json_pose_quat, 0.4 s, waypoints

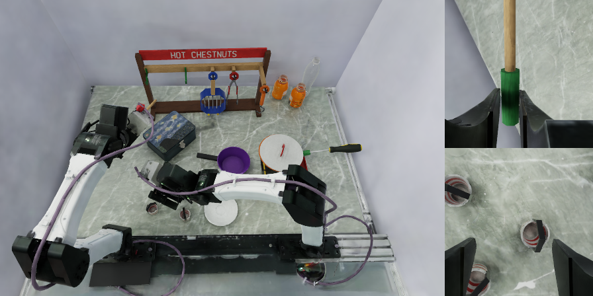R 175 156 115, 38 60 -70, 91 -37 18, 66. L 283 319 232, 65 17 -74, -43 -72 -54, 15. Camera -175 17 953, 52 -4 -85, -2 -100 3
{"right": {"position": [0.175, 0.156, 0.115], "rotation": [0.140, -0.746, -0.544, -0.359], "gripper": 0.066}, "left": {"position": [0.283, 0.319, 0.232], "rotation": [0.202, -0.878, 0.313, -0.300], "gripper": 0.015}}

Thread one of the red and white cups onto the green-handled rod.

{"right": {"position": [0.143, 0.186, 0.100], "rotation": [0.173, -0.739, -0.576, -0.304]}, "left": {"gripper": 0.000}}
